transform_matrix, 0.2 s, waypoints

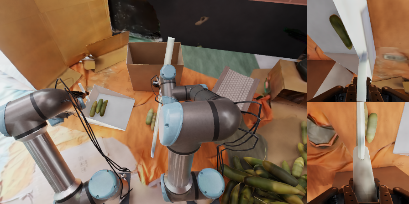R 575 -46 272, 36 5 -93, 16 98 11, 42. L 614 489 168, 59 -55 -59, 50 83 -27, 19. Camera -105 2 1239, 51 1 -86, -1 -100 -2
right matrix: -0.920 0.160 0.357 0.575 0.189 0.981 0.047 -0.046 -0.343 0.111 -0.933 0.272; gripper: 0.042
left matrix: -0.639 0.496 0.588 0.614 0.135 0.825 -0.549 0.489 -0.757 -0.271 -0.594 0.168; gripper: 0.019

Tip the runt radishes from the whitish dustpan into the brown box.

right matrix: -0.922 0.154 0.355 0.585 0.182 0.982 0.048 -0.022 -0.341 0.109 -0.934 0.272; gripper: 0.001
left matrix: -0.624 0.521 0.582 0.621 0.191 0.824 -0.533 0.470 -0.758 -0.221 -0.614 0.172; gripper: 0.000
